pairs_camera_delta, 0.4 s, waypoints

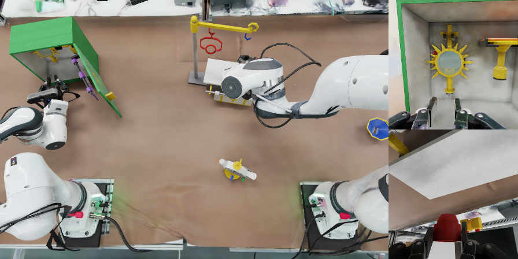R 265 -278 963, 44 -43 79, -81 -57 15, 40. L -663 -238 1091, -28 -88 39, 96 -27 7, 27. Camera 1051, -2 -32 -95

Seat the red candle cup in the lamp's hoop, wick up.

R: position x=-157 y=+19 z=-60 rotation rx=+0.1 ry=-2.1 rz=-20.0 grip=-40 | L: position x=+0 y=+0 z=+0 rotation rx=+0.1 ry=+0.0 rz=+0.0 grip=-1
